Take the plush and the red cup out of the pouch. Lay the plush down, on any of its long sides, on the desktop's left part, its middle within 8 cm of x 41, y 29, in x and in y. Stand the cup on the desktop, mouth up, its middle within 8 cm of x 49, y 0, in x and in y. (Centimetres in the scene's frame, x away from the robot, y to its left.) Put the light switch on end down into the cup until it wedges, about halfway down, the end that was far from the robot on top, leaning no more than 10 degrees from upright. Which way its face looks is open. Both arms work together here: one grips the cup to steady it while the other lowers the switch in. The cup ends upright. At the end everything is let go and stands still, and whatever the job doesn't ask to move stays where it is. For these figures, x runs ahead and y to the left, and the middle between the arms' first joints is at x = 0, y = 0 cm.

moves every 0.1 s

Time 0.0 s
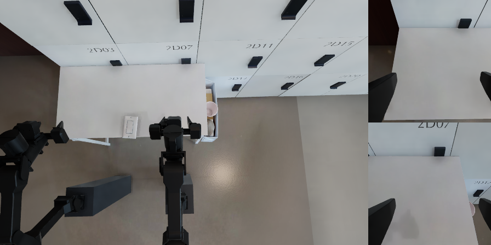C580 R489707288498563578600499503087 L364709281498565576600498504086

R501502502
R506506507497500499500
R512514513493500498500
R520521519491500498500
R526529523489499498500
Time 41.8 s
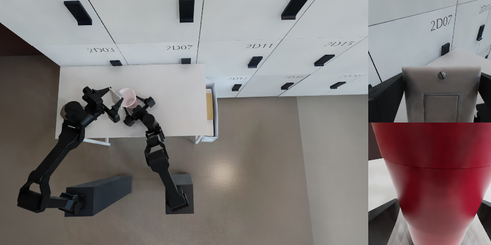C580 R424769320430511570571499571075 L423723317562527573576501435067

R500500500500500500488 L506498505509501491500
R500500500500500500488 L506500506512500489500
R500500500500500500488 L505503505514500488500
R500500500500500500494 L503503503513500488500
R500499500500500500488 L502506502512500489500
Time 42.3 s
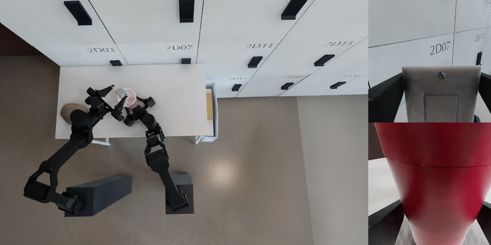C580 R424769320430511570571499571065 L426723320565499576576501435067

R500500500500500500494 L501510502510500490500
R500501500500500500494 L501513501506501495500
R500500500500500500494 L501514501
R500499500500500500504 L501514500
L501514500500500499500
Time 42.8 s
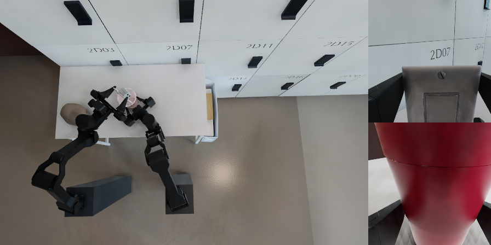C580 R424769320430511570571499571065 L426729320565489576576500435067

L500510500
L500509500
L501510500
L500510500
L501510500
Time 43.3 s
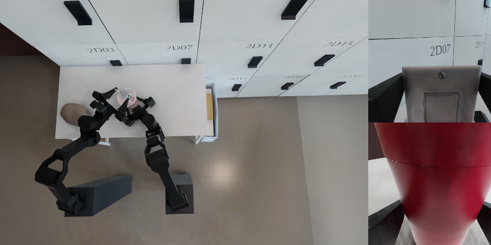C580 R424769320430511570571499571065 L426733320564488576576500435067

L502508501
L502508501499500501500
L501507502
L502507502498500502500
L503508501
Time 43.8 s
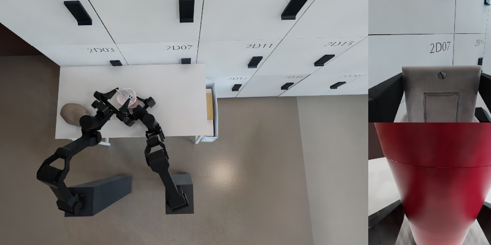C580 R424769320430511571571500570065 L427735321565489576576500435067

L501506501
L501507501
L501509501
L501509501498500501500
L500510501
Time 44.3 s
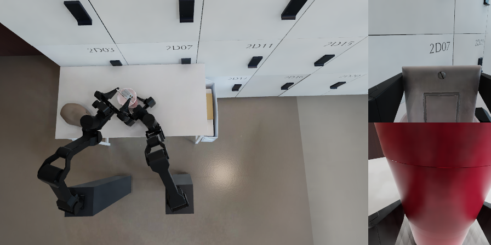C580 R425769320430511571571500570065 L427736321565489575576501435067

L500509501
L500510501498500502500
L501511501497500502500
L501512501497500502500
L501513500497500501500
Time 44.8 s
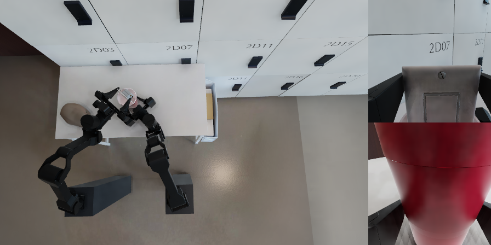C580 R425769320430511571571500570065 L427736322565489575576502435067

L500512500
L501511500
L501511500
L500511500497500502500
L500510500
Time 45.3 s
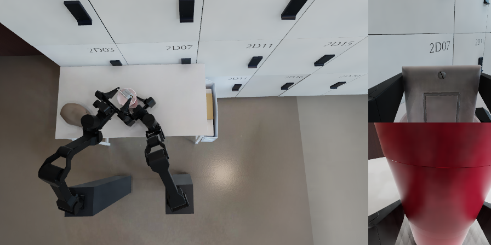C580 R424769320430511571571500570065 L427736322565489575576501435067

L500510500
L500511499
L499511500
L500511499
L500510499
L500510500
L500511499
L500510499
L500510499
L500510500
L499510500
L500510499
L500510500
L500511499
L500510499
L500507499
L500503499
L499502500
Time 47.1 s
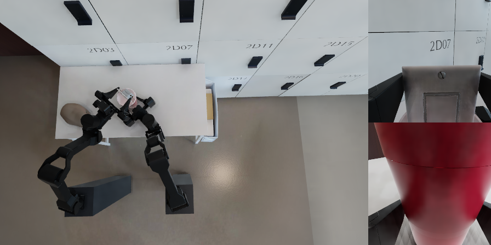C580 R424769320430511570571500571065 L427737322565491576576501435067

L500500500
L500502500499500500518
L500503499499500500518
L500504499499500500512
L500502499
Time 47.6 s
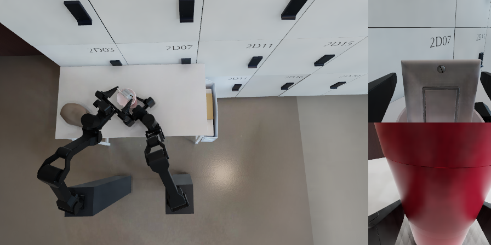C580 R424769320430511570570500571065 L427738322565493576576500435086

hold
L500503500
hold
R500500500500500500522 L498499496
R500500500500500500522 L494494493
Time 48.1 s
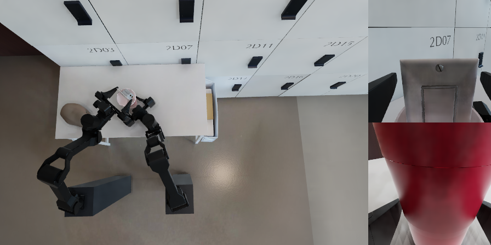C580 R424769320430511570570500571081 L427738321565493576576500435086

R500500500500500500514 L492493491
L492492492500499500500
R505500496 L493494492
R509499492500501500500 L494494493
R509500491 L495495494
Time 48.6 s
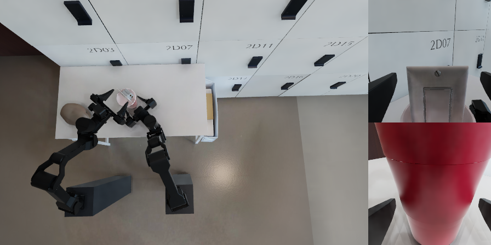C580 R426769318430511571571499570086 L423734317564494577577500436086

R508499492500502500500 L495496495
R508500492 L495496495
R507500492 L496497495
R506500494 L496497496500499500500
R505500494500501500500 L497498497
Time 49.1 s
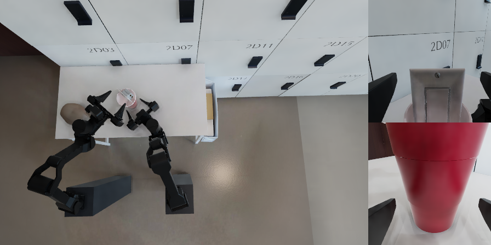C580 R430768315432511572572499569086 L421732315564494577577500436086

R505500494 L497497497
R505500495 L497497497
R505500496500501500500 L497497497
R504500496 L497498498
R503500496 L498499498
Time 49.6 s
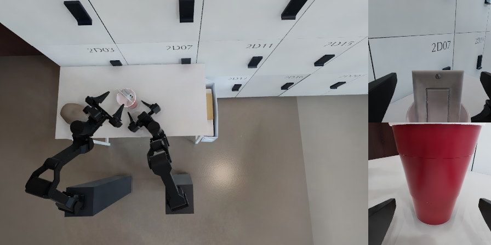C580 R432768312432510573573499568086 L420731314563494577577500436086

R503500497 L499499498
R503500497 L499499498
R503500497500501500500 L498497498
R503501497 L498498498
R503500497 L498498498
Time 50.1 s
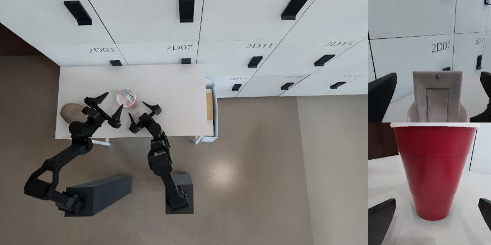C580 R433767311433510574574499567086 L419730313563494577577500437086

R503500497 L498499498
R503501496 L498498498500499500500
R503500496499501500500 L498497498
R504500497 L499498497
R503500498 L498499498
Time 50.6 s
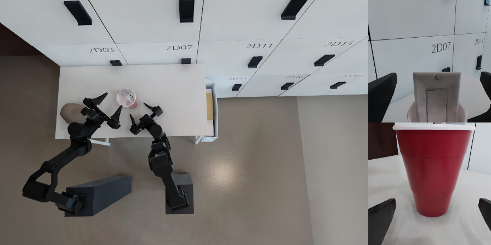C580 R435767310434511574575499567086 L418729312563494577578500437086

R501501498
hold
hold
hold
hold
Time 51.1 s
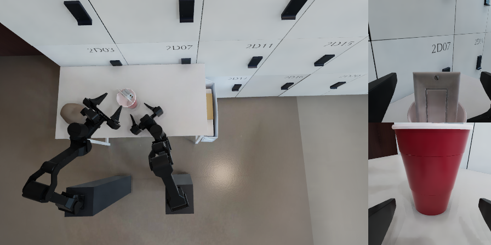C580 R435767309434511574575499566086 L418729311563494577578500437086

hold
hold
hold
hold
hold
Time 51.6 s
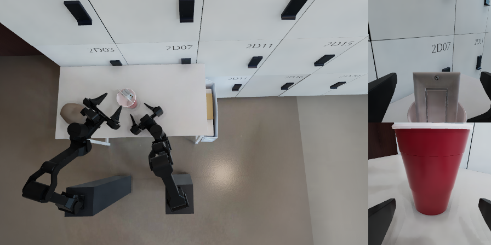C580 R435767309434511574575499566086 L418729311563494577578500437086

hold
hold
hold
hold
hold
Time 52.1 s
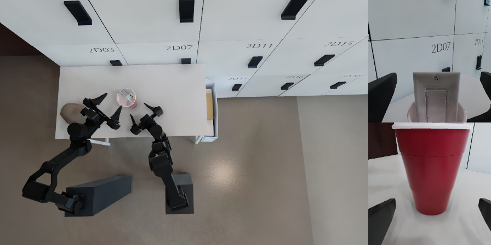C580 R435767309434511574575499566086 L418729311563494577578500437086

done
